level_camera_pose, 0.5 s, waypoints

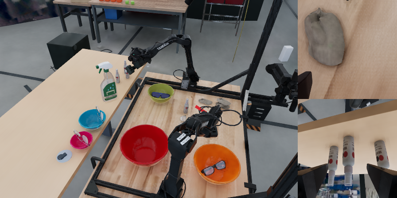R -133 846 1375, -58 71 41, -57 1 -82, 73. L 241 866 747, -15 86 48, 99 10 12, 69. Camera 981, 0 64 77, 100 0 0
R467712594442571541443501418073 L560716437485586548599510512069

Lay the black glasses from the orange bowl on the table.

R467712594442571541443501418074 L568703424500592539595513470069
